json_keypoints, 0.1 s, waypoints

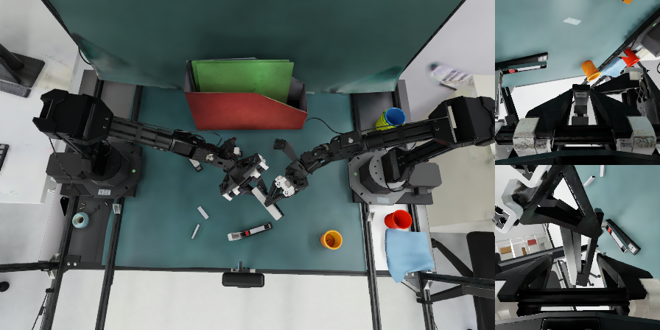R -124 -77 179, -56 68 -47, 31 -35 -88, 61. L -86 -47 155, -29 -66 -69, 54 -71 45, 22. Camera -268 -2 975, 30 -1 -95, 2 -100 1
{"right": {"points": [-56.5, -159.0, 234.9, -136.3, -62.9, 214.3, -111.4, -91.4, 143.0]}, "left": {"points": [-50.8, 32.5, 237.7, -74.5, -62.1, 164.6, -97.5, -32.1, 145.6]}}

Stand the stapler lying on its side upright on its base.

{"right": {"points": [-23.0, -199.1, 258.8, -109.2, -111.0, 228.8, -73.2, -137.7, 159.8]}, "left": {"points": [-37.3, 51.9, 194.5, -63.9, -20.9, 102.3, -78.6, -7.8, 98.3]}}
